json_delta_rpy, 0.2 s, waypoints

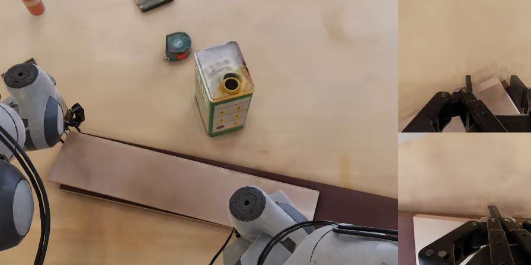R 250 -165 33, -6 -23 -97, 21 95 -24, 0. L 513 380 33, 1 1 -100, 71 -70 0, 51. Camera 114 -7 1099, 37 2 -93, 5 -100 0

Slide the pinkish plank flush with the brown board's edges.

{"right": {"position": {"x": 3.6, "y": -9.8, "z": 2.3}, "rotation": {"roll": -0.3, "pitch": -0.4, "yaw": 1.1}}, "left": {"position": {"x": -11.2, "y": -12.2, "z": -2.0}, "rotation": {"roll": -0.4, "pitch": 0.8, "yaw": 0.1}}}
